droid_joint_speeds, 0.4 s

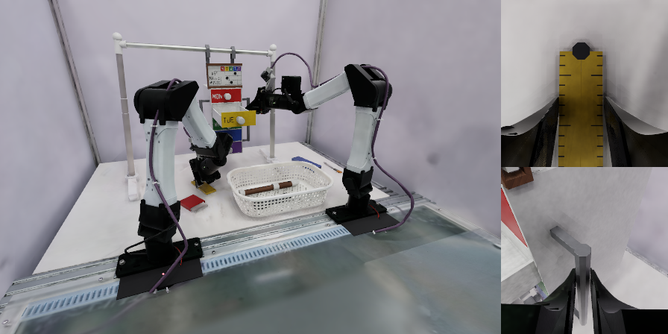R joints 18 91 62 29 -26 0, 447 -80 286, 72 70 1, 70 -72 0, 12. L joints -39 104 50 -2 -45 -46, 353 150 20, 75 30 -59, 37 -93 0, 43. Camera -499 243 456, 86 -30 -40, -33 -94 0

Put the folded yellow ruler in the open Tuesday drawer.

[0.00, 0.00, 0.00, 0.00, 0.00, 0.00, 1.00, 0.46, -0.71, -0.74, 0.94, 0.53, 0.82, 1.00]
